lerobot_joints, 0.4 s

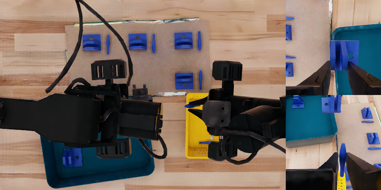R joints 13 75 53 -26 12 9, -39 -103 185, 6 67 -74, 100 -5 4, 8. L joints -6 113 102 -69 -2 -8, -39 46 165, 1 -17 -99, -100 -5 0, 20. Camera 3 1 857, -3 0 -100, -1 -100 0
{"right_j1.pos": 13.3, "right_j2.pos": 75.0, "right_j3.pos": 52.6, "right_j4.pos": -26.4, "right_j5.pos": 11.8, "right_j6.pos": 9.5, "right_grip.pos": 10, "left_j1.pos": -6.0, "left_j2.pos": 112.9, "left_j3.pos": 101.8, "left_j4.pos": -69.1, "left_j5.pos": -2.3, "left_j6.pos": -8.1, "left_grip.pos": 25}

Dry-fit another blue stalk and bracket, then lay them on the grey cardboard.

{"right_j1.pos": 9.7, "right_j2.pos": 81.6, "right_j3.pos": 22.5, "right_j4.pos": 48.7, "right_j5.pos": 9.2, "right_j6.pos": 0.4, "right_grip.pos": 0, "left_j1.pos": -3.4, "left_j2.pos": 121.5, "left_j3.pos": 114.5, "left_j4.pos": -72.4, "left_j5.pos": -1.5, "left_j6.pos": -2.2, "left_grip.pos": 10}
